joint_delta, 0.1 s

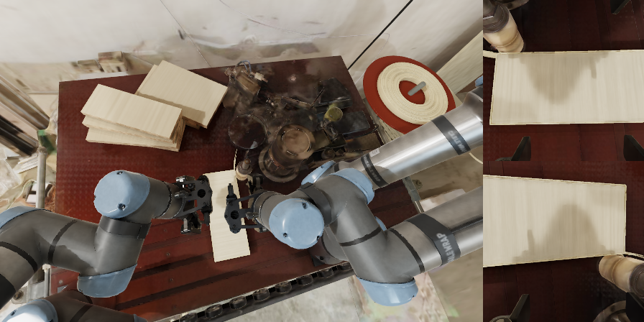R joints 12 -52 -148 -73 72 15, 172 -131 108, 31 1 -95, 95 -6 31, 88. L joints -118 -74 -145 -41 70 64, 184 15 94, -2 -37 -93, -100 7 0, 88. Camera 83 -1 748, 30 -19 -93, -24 -96 12

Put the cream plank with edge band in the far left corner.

R499476474551500499459 L500463480556500500500
